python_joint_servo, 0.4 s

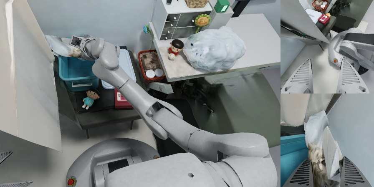R joints -18 8 -35 -80 -55 -55 48, 711 63 184, 67 22 -71, 71 -47 53, 97. L joints 156 20 -106 -162 -49 19 -59, 167 296 340, 31 -35 -88, -87 -48 -12, 97. Camera 37 58 982, 41 -23 -88, -25 -96 14
right.servo_j([-0.318, 0.134, -0.615, -1.392, -0.967, -0.951, 0.830])
right.gripper.move(0.097)
left.servo_j([2.718, 0.346, -1.857, -2.835, -0.854, 0.340, -1.023])
left.gripper.move(0.097)

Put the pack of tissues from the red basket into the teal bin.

right.servo_j([-0.300, 0.145, -0.636, -1.324, -0.939, -0.866, 0.803])
right.gripper.move(0.087)
left.servo_j([2.721, 0.346, -1.826, -2.833, -0.847, 0.348, -1.019])
